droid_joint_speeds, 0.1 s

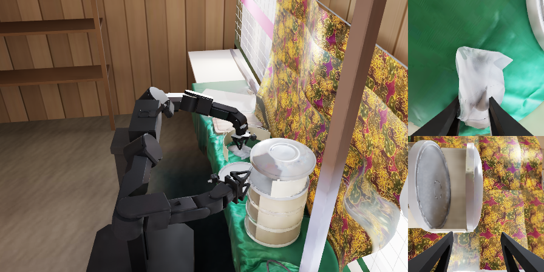R joints -35 91 46 -114 4 -13 -17, 521 -324 417, 75 66 4, -3 -2 100, 60. L joints 48 -51 -59 61 59 -36 -63, 587 400 41, 10 -11 -99, -68 -73 1, 31. Torso joints 80. Base. Camera 339 -1465 1397, 1 83 -56, 100 -2 0

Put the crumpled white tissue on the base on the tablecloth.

[0.00, 0.00, 0.00, 0.00, 0.00, 0.00, 0.00, 0.40, 0.24, -0.26, 0.09, 0.43, 0.42, 0.13, -0.58, 0.78, 0.000, 0.000, 0.000, 0.00]
